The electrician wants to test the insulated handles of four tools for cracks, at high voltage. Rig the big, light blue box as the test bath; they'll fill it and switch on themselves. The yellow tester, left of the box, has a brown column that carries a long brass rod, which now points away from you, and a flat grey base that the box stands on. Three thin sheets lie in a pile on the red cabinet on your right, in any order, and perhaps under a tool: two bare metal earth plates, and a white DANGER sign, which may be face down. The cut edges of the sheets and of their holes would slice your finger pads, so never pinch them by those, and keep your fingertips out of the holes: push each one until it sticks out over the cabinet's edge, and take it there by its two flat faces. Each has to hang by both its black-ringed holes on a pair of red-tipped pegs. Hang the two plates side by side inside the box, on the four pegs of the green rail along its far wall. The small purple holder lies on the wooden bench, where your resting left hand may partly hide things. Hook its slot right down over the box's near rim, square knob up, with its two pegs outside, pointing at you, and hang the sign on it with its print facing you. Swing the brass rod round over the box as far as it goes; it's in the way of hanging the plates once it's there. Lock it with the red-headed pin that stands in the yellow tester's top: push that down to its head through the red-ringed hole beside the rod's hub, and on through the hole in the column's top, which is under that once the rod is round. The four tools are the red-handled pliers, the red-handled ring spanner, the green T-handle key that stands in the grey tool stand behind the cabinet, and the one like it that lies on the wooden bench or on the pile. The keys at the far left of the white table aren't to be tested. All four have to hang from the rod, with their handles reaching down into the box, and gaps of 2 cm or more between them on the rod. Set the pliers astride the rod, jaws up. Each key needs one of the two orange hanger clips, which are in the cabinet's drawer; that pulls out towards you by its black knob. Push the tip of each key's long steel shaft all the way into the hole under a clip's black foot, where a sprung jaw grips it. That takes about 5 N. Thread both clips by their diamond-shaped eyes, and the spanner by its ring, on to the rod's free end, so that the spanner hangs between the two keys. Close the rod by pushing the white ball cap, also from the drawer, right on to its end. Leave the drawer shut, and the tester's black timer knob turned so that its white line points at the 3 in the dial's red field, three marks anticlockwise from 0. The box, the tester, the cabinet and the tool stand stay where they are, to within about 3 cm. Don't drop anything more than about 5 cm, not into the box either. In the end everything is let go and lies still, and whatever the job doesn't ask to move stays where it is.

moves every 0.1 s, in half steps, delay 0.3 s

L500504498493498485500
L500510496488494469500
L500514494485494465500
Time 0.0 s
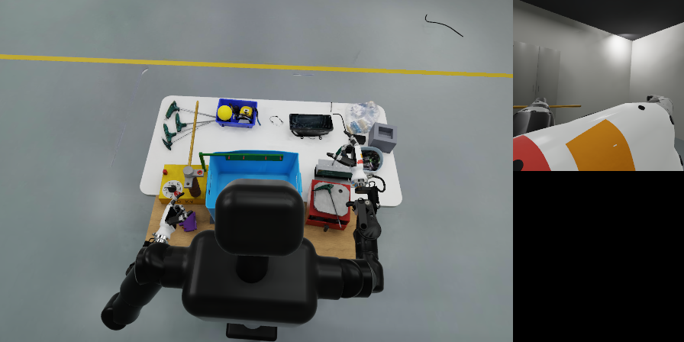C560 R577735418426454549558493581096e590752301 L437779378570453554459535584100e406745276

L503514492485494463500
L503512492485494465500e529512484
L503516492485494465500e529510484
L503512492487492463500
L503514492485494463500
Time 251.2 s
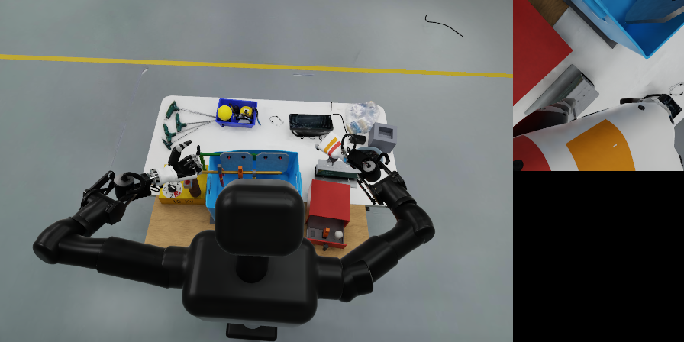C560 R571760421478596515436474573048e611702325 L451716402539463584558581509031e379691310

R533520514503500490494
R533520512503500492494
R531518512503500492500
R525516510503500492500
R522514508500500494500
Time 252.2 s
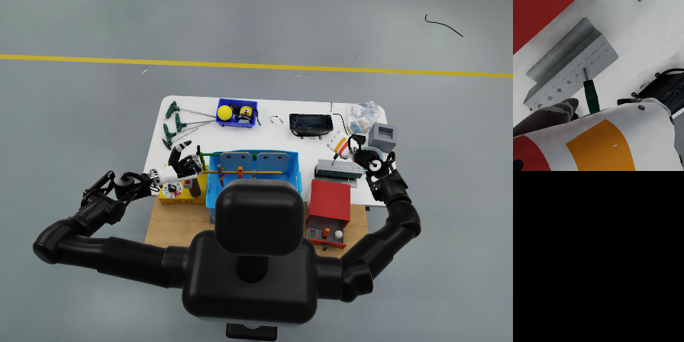C560 R587768429495597522430481569042e607707329 L451716402539463584558581509031e379691310

R510508501
R506504500
R504502500
hold
hold
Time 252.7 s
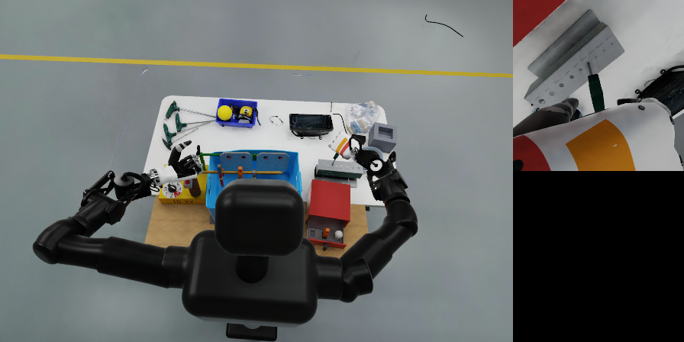C560 R589770430497597522429482569042e606708330 L451716402539463584558581509031e379691310

hold
R502514502502502498500
R502528506
R500538504
R502538506
R500526502498500500477
R498514500500500500477
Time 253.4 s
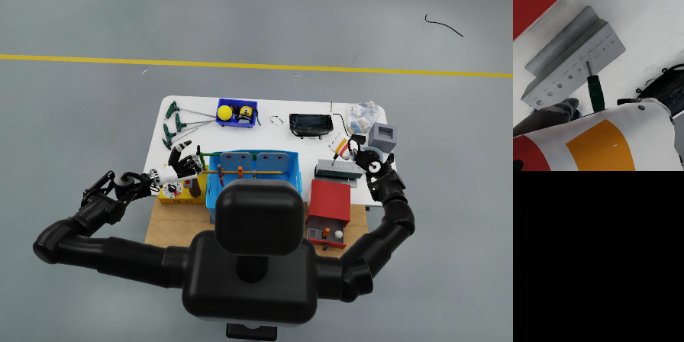C560 R589773431498597524430482569042e604710331 L451716402539463584558581509032e379691310

R500508502500500500477
R502508502500502500485
R502506500498502500490
R500506498498500500490
R500506498498500500490
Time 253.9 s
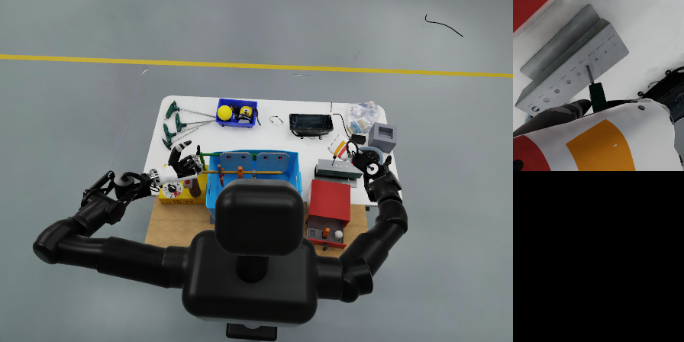C560 R589777432498597524430482569015e602713333 L451716402539463584558581509032e379691310

R500506496
R500480496
R500452496
R502430502
R504424504
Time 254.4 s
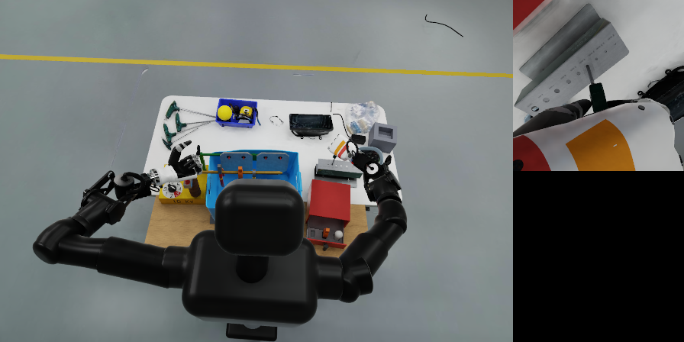C560 R589777432498597523430482569015e602712333 L451716402539463584558581509032e379691310

R504426504
R504426504
R502426502
R502426502
R502454504
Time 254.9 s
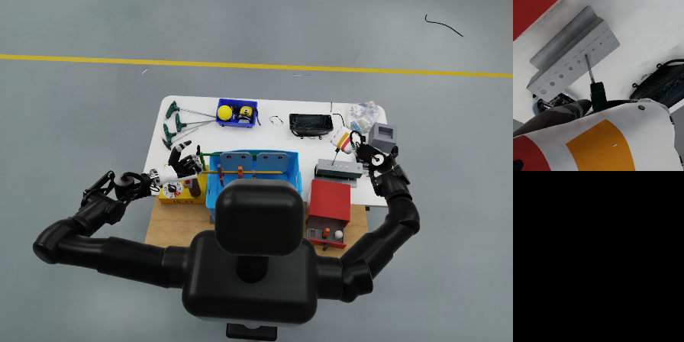C560 R589762432499598522430483569015e606704331 L451716402539463584558581509032e379691310

R502480504
R502496500
R502496500
R502496502
R502496502
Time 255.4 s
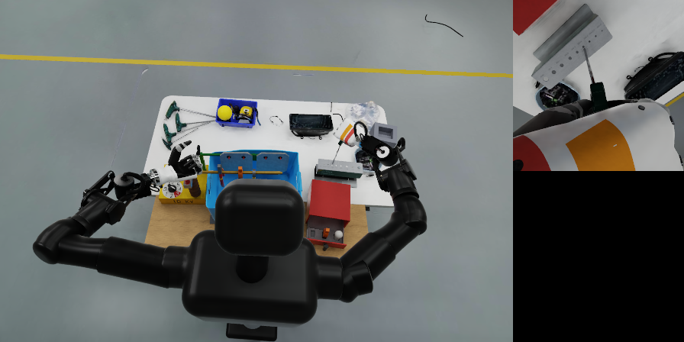C560 R589752432499597523430483569014e608699329 L451716402539463584558581509032e379692311

R502496500
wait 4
R494492494499502512490 L528508496502508500500
R489486485496504522490 L557514490504516500500
R493488479494506522490 L567516489504520498500
R494488477494504522490 L569518489504520498500
R492488477494504524490 L571518487504520498500
R493490479494506524490 L571516487504520498500
R493490479494506524490 L571516487504518498500
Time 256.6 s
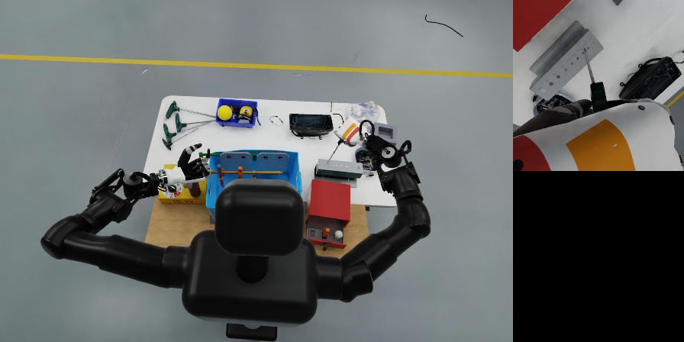C560 R587748429485597521435474572014e609699326 L462719400548461578558581505032e380697315

R494488477494504524490 L571516485502518500500
R494490477494504522490 L569516485502516500500
R493490479494504522490 L569512485504514500500
R491490479494506524490 L571516483502514500500
R491490479496506524490 L570514481502512500500
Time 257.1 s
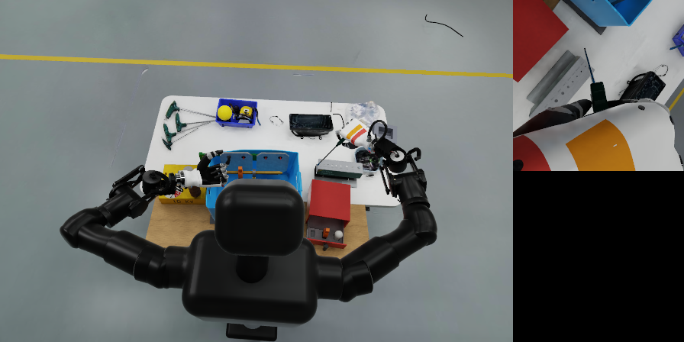C560 R584743424464592518445464575014e612699322 L479723396560458568558582499032e384706325

R494492477494504524490 L570514481502510502500
R494492477494504524490 L572514477502510502500
R491494479494504522490 L572512477502510500500
R491496479494506522491 L572512477502512500500
R493494479494506524491 L572514479502512502500
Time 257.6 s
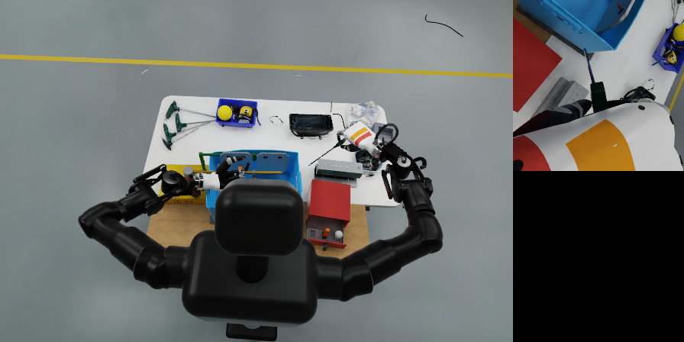C560 R582739419445582517458456579014e615700317 L496728392568458561555583495032e391713333

R493496479494504524491 L570514481502510502500
R493496479494504524491 L572512479502510502500
R491496479494504524491 L574514477502510502500
R491496479496504522491 L572512479504510500500e552532524
R491498479496504522491 L570514479504512500500e555530522
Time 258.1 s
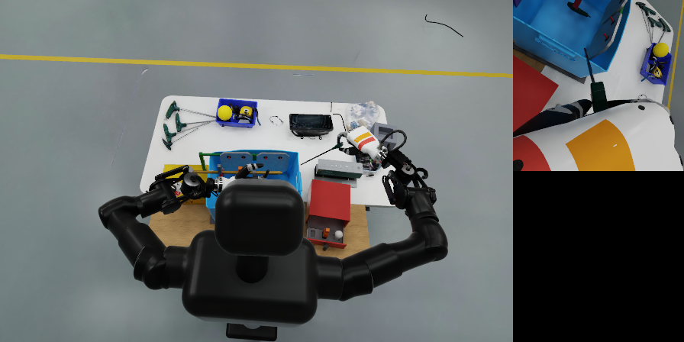C560 R579736415429568516472451583014e617701312 L513731387573459554553584492032e401719341

R491498479494504524491 L572516477502512502500
R493498479494504524491 L572516477504512502500
R491500479494504524491 L572510479504512502500
R491502479494506524491 L572514479504512502500
R491500481496504522491 L572512477504512502500
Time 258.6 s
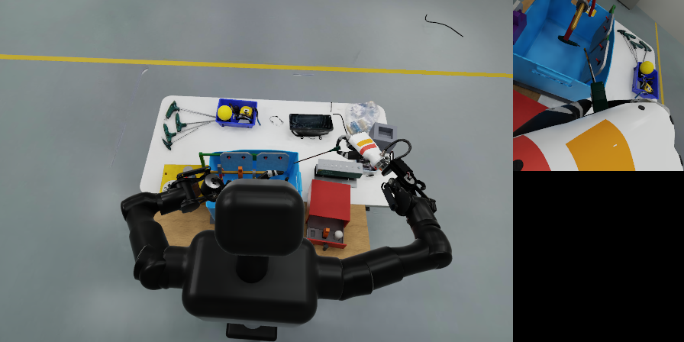C560 R576734410416551517486450585014e618702308 L530736382579459546550586490032e413724348

R490500477494504528491 L543506485502508500500
R486500473494506534491 L517500491
R484504471491506535491 L502502498
R484504471491506535491e502526472
R484504471493506536491e502532470
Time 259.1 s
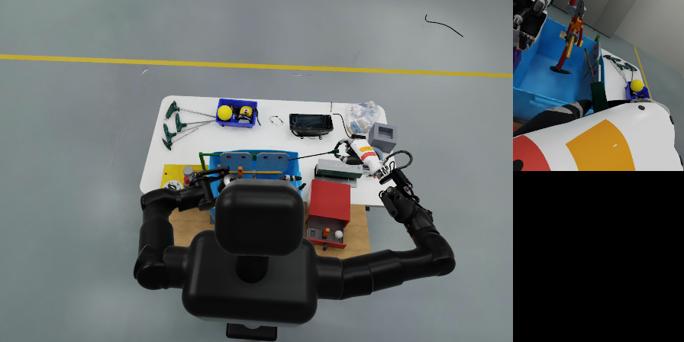C560 R573732405406529519503452588014e619703303 L543738379583459538548587489032e425726352

R482508469491506537491
R480508468491504535491
R478504470493504536491
R478504472491506537491
R476506472491506537491e490548467
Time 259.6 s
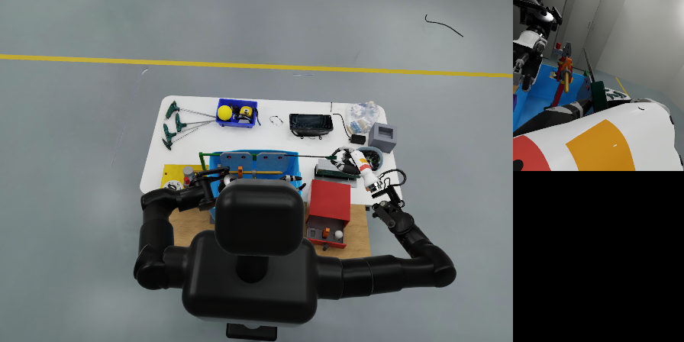C560 R569731398403498524522462590014e620709297 L543738379583459538548587489032e425726352

R476506472493506536491e487558463
R478510470491506537491
R478508472491506537491
R476506472491504537491
R474506472491504537491e467566457
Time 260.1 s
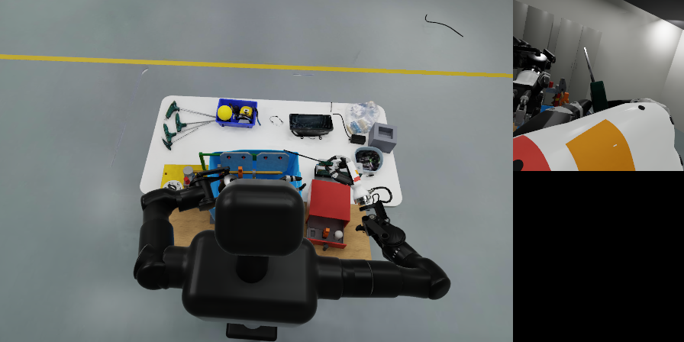C560 R564731391410468529538477590014e618718291 L544738378583459538548587489032e425726352

R474506472493506538491e459574451
R480508474493508538491
R482506479494506532491
R485504483494504524491
R491504489497502514491e466536467
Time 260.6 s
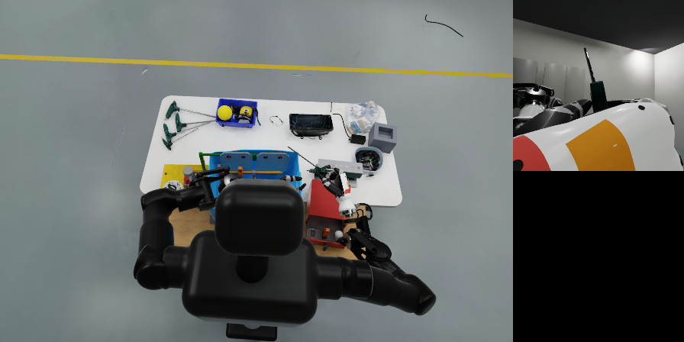C560 R558732385426443536546497589014e612731283 L544738378583459538548587489032e425726352

R493502491497500512491e461538463
R497504492497504516491
R491502489497504514491
R489502489497502514491
R491502489497502514491e460528471
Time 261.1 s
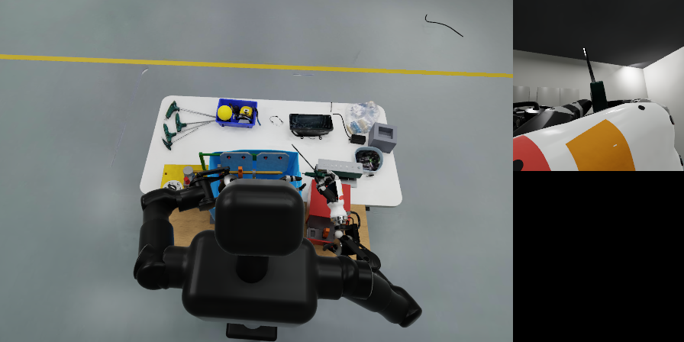C560 R555732382438433540548508587014e604739276 L544738378583459538548587489032e425726352

R495502492497502510491e456528469
R500502496497502508491
hold
hold
hold
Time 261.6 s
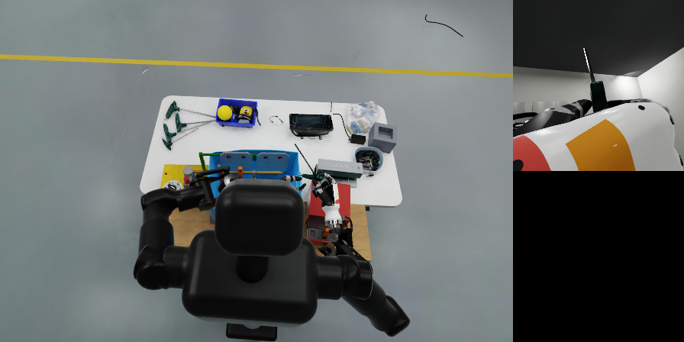C560 R553732380446428543548514586014e597744272 L544738378583459538548587489032e426726352

hold
L514496503
L526492506500498502500
L526488506
L520486503
L518490505
L516490505500500500500
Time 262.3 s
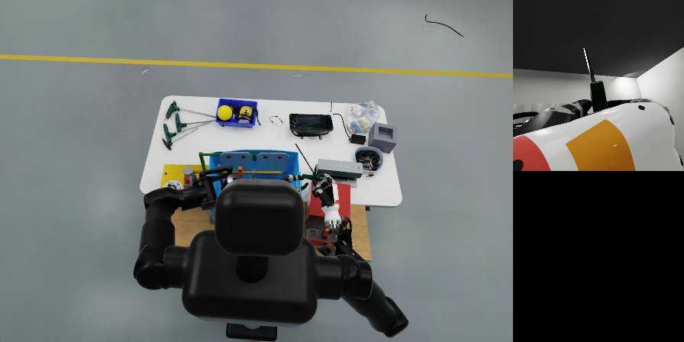C560 R553732379447427543548515586014e596745271 L546738379583460538547588489032e428726353

L514490503
L512490503502498500500
L510492503
L508494503500500500483
L504494502500500500483
